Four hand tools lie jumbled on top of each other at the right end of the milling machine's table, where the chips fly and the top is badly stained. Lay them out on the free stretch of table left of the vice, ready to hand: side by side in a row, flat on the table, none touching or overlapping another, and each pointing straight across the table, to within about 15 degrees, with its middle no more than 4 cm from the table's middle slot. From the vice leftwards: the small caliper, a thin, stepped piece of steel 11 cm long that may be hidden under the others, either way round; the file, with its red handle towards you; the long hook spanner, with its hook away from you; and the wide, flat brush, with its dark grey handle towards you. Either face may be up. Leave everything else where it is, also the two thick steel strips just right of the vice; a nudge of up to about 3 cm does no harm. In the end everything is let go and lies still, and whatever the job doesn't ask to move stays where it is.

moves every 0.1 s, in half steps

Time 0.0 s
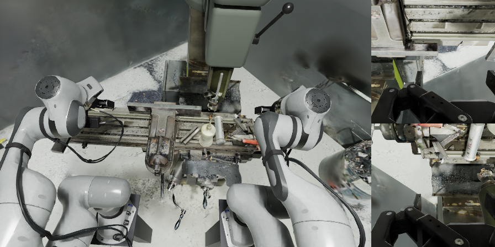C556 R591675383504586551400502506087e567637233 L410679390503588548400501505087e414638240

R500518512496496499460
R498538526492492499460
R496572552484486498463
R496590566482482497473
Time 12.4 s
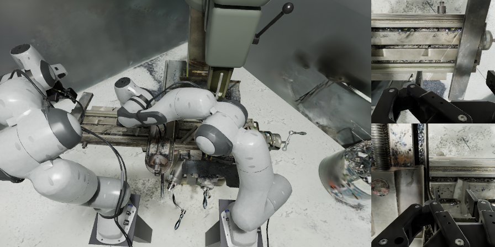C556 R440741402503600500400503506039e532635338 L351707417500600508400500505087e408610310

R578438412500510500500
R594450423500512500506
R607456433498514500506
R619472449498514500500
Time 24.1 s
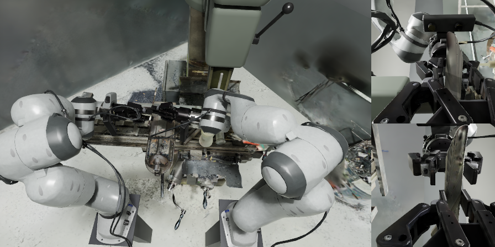C556 R463687394402500522500400500025e570609301 L465687386599496488504600502042e408610307

L502500498500500500460
L502500498500500500463
L500500500500500500473
L500500500500500500476
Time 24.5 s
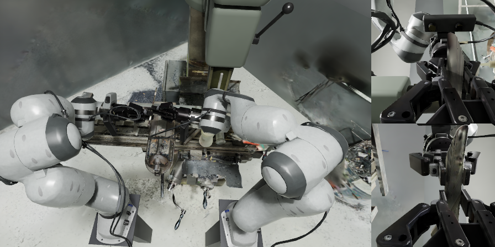C556 R463687394402500522500400500025e570609301 L465687385599496488504600502024e408610306

L500500500500500500476
R498498500500500500524 L500500500500500500476
R500498500500500500524
R525500494500500500524
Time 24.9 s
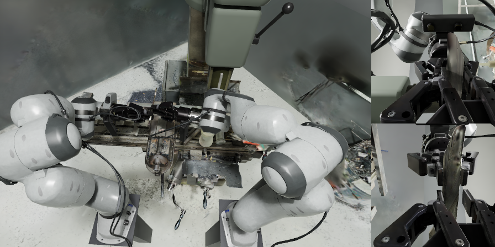C556 R463687394403500522500400500036e571609300 L465687386599496488504600502024e408610306

R550504487500500498517
R596516478511490479509 L473502504500500502490
R619526475521482465500 L448504507
R638534480530476450500 L413534516502500525490
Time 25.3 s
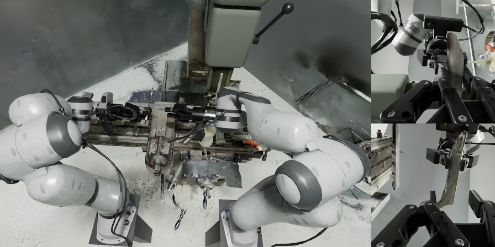C556 R482690391402515516483402487050e578610291 L458689387599500488500600502024e408610307

R635542473532472446500 L398562519505502545490
R635544475533472442500 L391580526507500560490
R635542477535474442500 L394580523507500562490
R637546478533474442500 L396590523507500564490
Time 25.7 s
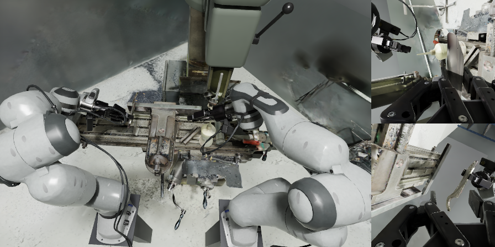C556 R510698387414551506452424457050e583612278 L436706392590542489459591507024e408610307

R637546478532472444500 L396584523507500564490
R636550486530470446500 L395588527507500564490
R633554487528470449500 L396590531507500566490
R630558493523470453500 L405594539507500566490
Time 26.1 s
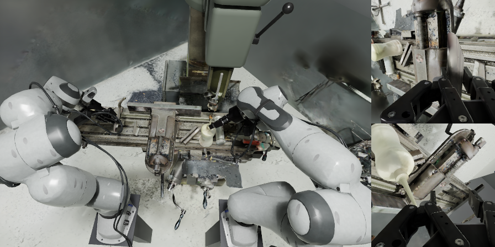C556 R538708385438578505441457431050e582613271 L414725398561579492422562511024e409610307

R630562499521470455500 L411600544509500566490
R628566507516470458500 L418604551509500564490
R626572510512470459500 L421604555509498564490
R623576518507470463500 L431608555507498560490
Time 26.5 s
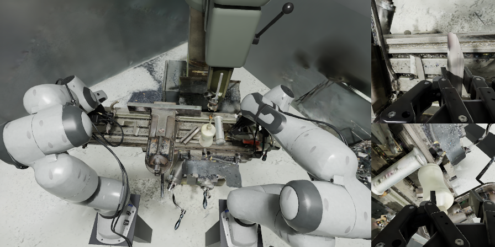C556 R564722387463593504449483416050e579612275 L396746409520598498403520513024e413611319

R620574522505468464500 L438610552508498556490
R618576525503468468500 L463602529503500533490
R617578527503470468500 L484592514502500512490
R615578527502470470500 L499566504
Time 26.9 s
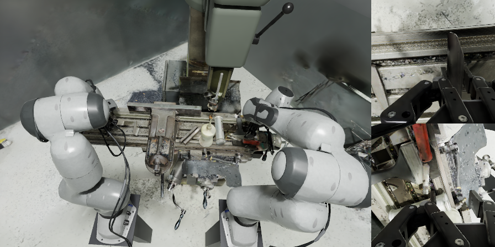C556 R588737392485599500467495406050e577609292 L390767413500600500401500513024e417617337

R611578526502470470500 L499552506
R584578518501478478500 L499530504
R555582512500486484500 L499520506
R521566505501494492500 L499510504
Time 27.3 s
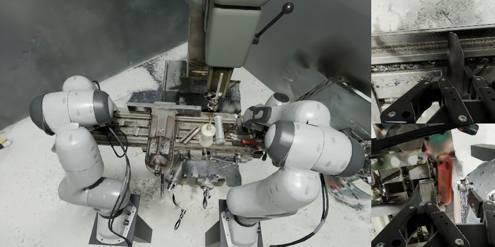C556 R602753395499600500480499402050e578611310 L390773413500600500401500513024e418620344

R510550503 L502510502
R500520498 L500510502
R498506498 L499510504
L499504504
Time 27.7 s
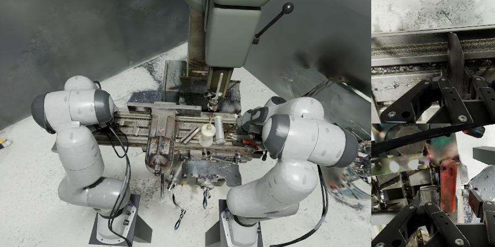C556 R603757396500600500480500402050e578612315 L390775413500600500401500513024e418621345

hold
hold
hold
hold
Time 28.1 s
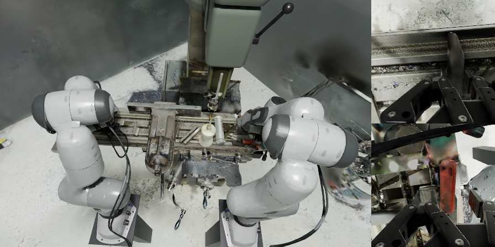C556 R603757395500600500480500402050e578612315 L390775414500600500401500513024e418621345

hold
hold
hold
hold
R506516501 L500500500500500500519
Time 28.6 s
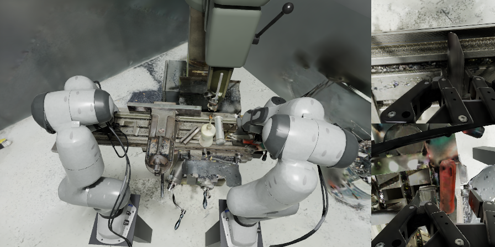C556 R603758395500600500480500402050e578612315 L390775414500600501401500513024e418621345

R510530501 L500500500500500500519
R510542503 L500498500500500500519
R505538507 L500498498500500500511
R499526506 L500476498
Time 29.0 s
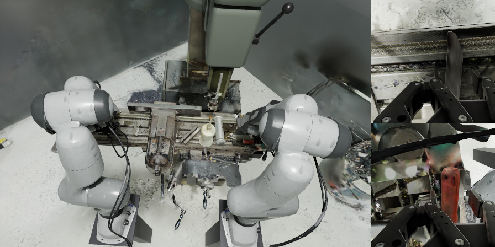C556 R605765395500600500481500402050e578614322 L390774414500600501401500513044e417620343

R497518504 L498454498
R500514502 L499414492
R500512502 L498394484
R500512502 L500396476
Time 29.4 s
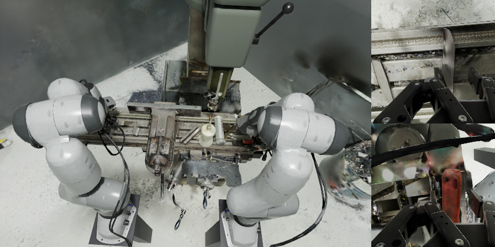C556 R605767395500600500481500402050e577615325 L390756413501600502401500513044e415614329

R499510504 L498412471
R499508504500502500460 L497446477
R500504502500502500460 L498462486
R500502502500500500460 L497484492
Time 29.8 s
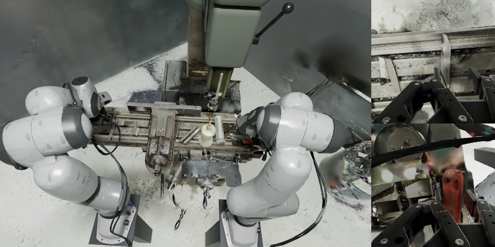C556 R605768395500600500480500402032e577615326 L390745409501600501401500513044e412610315

R500502502500500502463 L499496496
R500502502500500502472
R500502502498500500473
R500500502498500500473
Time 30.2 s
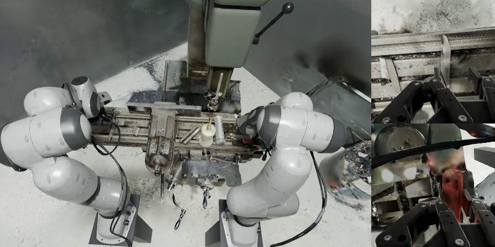C556 R605768396500600500480500402026e578615325 L390745409500600501401500513044e412610314

R500482500500500500473
R500466500
R498442498
R499434496
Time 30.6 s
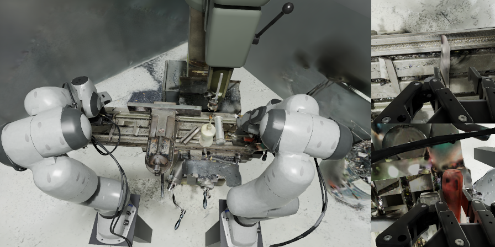C556 R604761396500600501480500402026e578613319 L390745409500600501401500513044e412610315

R499448496
R501464496
R501486496
R500494498
